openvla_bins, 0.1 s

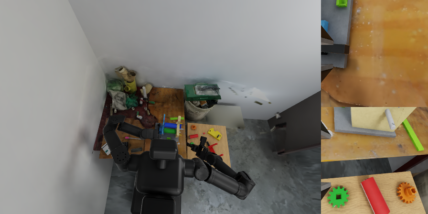R 285 357 1341, -34 -11 93, 88 31 36, 64. L -43 294 1338, 2 29 96, -100 -2 3, 30. Camera 1424, 2 -47 -88

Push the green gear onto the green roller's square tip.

131 128 132 117 136 131 154 122 124 126 120 128 114 73
